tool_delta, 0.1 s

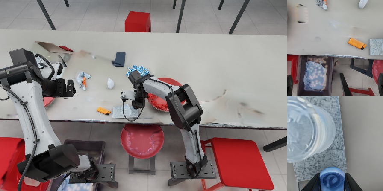R -43 791 457, -27 96 2, 6 0 100, 28. L -339 531 375, -1 89 45, 100 -1 4, 98. Camera 844, 0 83 56, 100 0 0

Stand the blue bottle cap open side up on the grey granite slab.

R504496512500499502494 L500500500500500500500
